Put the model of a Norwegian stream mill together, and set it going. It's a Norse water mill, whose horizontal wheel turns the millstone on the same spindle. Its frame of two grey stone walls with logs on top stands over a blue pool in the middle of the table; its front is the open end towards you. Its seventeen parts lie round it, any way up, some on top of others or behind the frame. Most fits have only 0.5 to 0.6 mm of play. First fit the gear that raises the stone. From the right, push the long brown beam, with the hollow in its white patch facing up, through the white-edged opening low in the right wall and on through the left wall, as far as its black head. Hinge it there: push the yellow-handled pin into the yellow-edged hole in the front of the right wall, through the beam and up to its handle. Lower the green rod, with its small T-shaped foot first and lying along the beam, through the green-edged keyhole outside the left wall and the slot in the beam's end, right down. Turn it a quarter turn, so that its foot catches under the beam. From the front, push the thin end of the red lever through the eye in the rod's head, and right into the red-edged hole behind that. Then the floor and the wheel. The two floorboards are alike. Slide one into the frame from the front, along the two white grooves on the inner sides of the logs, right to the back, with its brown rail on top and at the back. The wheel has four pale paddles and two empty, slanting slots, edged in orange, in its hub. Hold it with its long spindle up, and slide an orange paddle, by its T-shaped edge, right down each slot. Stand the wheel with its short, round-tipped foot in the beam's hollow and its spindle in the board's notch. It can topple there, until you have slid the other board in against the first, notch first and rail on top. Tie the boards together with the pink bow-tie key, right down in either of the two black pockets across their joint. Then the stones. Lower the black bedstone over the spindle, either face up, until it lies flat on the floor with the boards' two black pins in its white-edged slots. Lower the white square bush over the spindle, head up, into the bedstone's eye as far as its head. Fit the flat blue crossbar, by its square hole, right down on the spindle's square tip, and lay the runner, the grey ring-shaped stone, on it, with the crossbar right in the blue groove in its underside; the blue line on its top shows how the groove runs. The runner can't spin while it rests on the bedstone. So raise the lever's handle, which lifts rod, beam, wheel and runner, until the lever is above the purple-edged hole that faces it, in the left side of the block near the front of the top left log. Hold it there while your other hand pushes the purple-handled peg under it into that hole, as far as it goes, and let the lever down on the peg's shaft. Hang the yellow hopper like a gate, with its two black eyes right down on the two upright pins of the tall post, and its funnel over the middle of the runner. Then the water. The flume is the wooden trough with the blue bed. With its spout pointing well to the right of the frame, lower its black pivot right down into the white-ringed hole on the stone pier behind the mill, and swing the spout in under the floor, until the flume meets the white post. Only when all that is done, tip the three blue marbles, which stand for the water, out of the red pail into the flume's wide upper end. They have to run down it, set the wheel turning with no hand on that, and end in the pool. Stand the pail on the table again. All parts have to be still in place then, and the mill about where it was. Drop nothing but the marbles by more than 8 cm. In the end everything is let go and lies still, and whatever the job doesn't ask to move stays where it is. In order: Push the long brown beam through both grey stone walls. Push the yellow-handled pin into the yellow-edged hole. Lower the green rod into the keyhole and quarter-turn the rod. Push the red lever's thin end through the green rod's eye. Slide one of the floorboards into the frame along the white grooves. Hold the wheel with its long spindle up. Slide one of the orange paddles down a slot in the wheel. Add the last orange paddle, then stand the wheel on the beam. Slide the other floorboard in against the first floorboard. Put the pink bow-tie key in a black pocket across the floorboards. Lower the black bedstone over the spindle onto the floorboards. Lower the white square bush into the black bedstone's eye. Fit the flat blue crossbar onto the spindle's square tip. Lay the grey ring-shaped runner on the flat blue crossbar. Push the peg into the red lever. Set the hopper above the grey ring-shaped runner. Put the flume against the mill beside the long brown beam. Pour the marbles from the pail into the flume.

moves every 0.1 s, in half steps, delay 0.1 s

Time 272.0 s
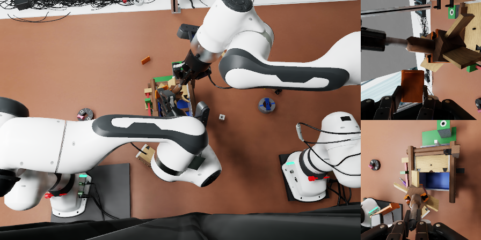C569 R499686354466594496593534513013e633622311 L480691347457532584495593463037e399627282

L509498509499494504490
L509498509498494503490
L509500509
L507500507
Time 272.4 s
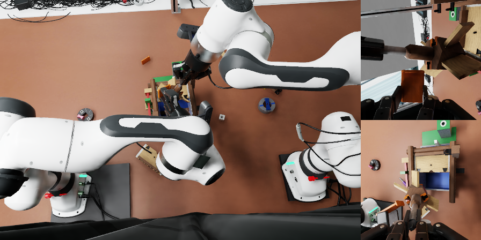C569 R499686354466594496593534513013e633622311 L482693349456531584495593464037e402628283

L504498505
L500496503
L499494502
L497492500
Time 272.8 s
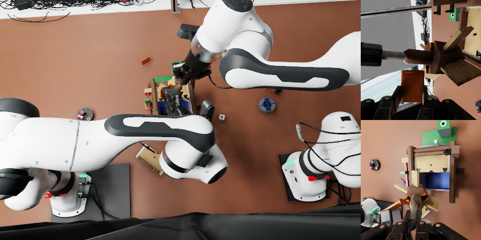C569 R499686354466594496593534513013e633622311 L483693350455530584495593464037e404629283

L496492499
L495494497
L496498495
L497502493
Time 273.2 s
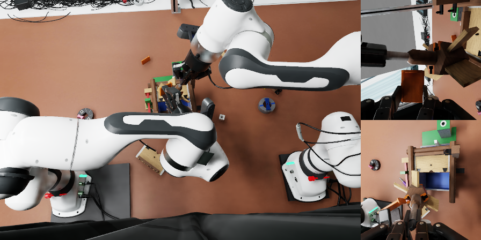C569 R499686354466594496593534513013e633622311 L483692350454530584495593464037e404629283

L499504494
L498504496
L497504498
hold
